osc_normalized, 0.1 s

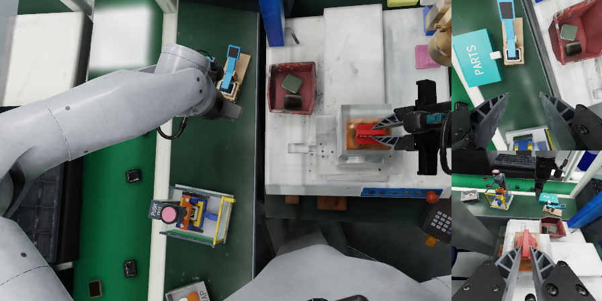R 202 -199 198, 29 60 -74, 93 -36 7, 12. L 372 68 79, 5 -3 -100, -63 -77 0, 52. Camera 136 -40 829, 20 15 -97, -31 -93 -21

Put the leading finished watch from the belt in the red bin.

[0.005, -0.006, -0.004, 0.052, 0.032, 0.003, 1.00, -0.044, 0.175, 0.012, 0.008, -0.003, -0.087, -0.32]
